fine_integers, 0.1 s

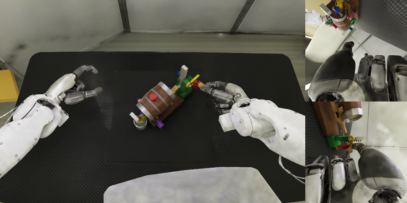R 536 -122 139, 41 84 -36, -49 54 69, 16, tips -37 -85 195, -35 -106 195, -18 -77 99, 1 -78 93, 19 -85 82. L 546 252 148, 29 -82 -49, 95 32 2, 60, tips -55 64 200, -54 135 201, -21 74 101, -1 77 95, 18 83 84. Camera 176 52 786, 42 0 -91, 1 -100 0
53555,-12241,13911,-3112,21508,12279,1558,-3737,-8512,19545,-3495,-10555,19538,-1847,-7689,9923,126,-7829,9317,1908,-8482,8204,54577,25224,14818,12765,17568,-7176,5971,-5497,6447,19960,-5362,13474,20061,-2097,7423,10136,-101,7677,9468,1763,8287,8367

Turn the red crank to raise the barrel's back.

53893,-12761,13836,-3043,21539,12241,0,-3756,-8476,19566,-3504,-10584,19550,-1847,-7689,9923,126,-7829,9317,1908,-8482,8204,54587,25226,14819,12751,17562,-7162,6282,-5486,6471,19959,-5342,13430,20060,-2097,7423,10136,-102,7677,9468,1751,8306,8351
